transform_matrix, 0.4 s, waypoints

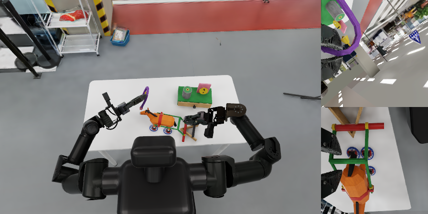R 393 -195 155, 16 69 -71, 17 69 71, 30. L 471 55 361, 51 -86 9, -56 -25 79, 14. Camera -96 -15 1280, 47 -2 -88, -3 -100 0
right matrix: -0.972 0.168 0.163 0.393 0.234 0.688 0.687 -0.195 0.003 0.706 -0.708 0.155; gripper: 0.030
left matrix: 0.653 -0.562 0.507 0.471 0.450 -0.251 -0.857 0.055 0.609 0.788 0.089 0.361; gripper: 0.014

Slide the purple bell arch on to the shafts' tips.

right matrix: -0.972 0.172 0.157 0.393 0.233 0.694 0.681 -0.195 0.008 0.699 -0.715 0.154; gripper: 0.031
left matrix: 0.681 -0.577 0.451 0.431 0.567 0.027 -0.823 0.046 0.463 0.816 0.346 0.371; gripper: 0.000
